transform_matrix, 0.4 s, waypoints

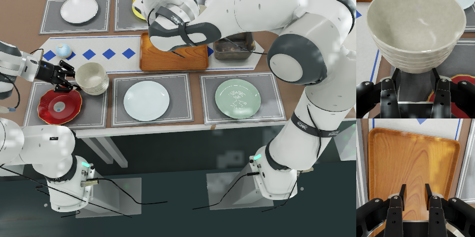R 469 30 120, 24 5 -97, 96 10 25, 31. L 323 362 43, 0 -75 -67, -100 0 0, 47. Camera -257 -12 931, 41 -2 -91, -5 -100 0
right matrix: -0.105 0.965 0.242 0.469 0.994 0.095 0.052 0.030 0.027 0.246 -0.969 0.120; gripper: 0.031
left matrix: 0.003 -1.000 -0.002 0.323 -0.667 -0.001 -0.745 0.362 0.745 0.004 -0.667 0.043; gripper: 0.047

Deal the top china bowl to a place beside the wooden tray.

right matrix: -0.081 0.962 0.259 0.364 0.997 0.080 0.015 0.160 -0.007 0.260 -0.966 0.131
left matrix: 0.005 -1.000 -0.002 0.323 -0.667 -0.002 -0.745 0.361 0.745 0.005 -0.667 0.043
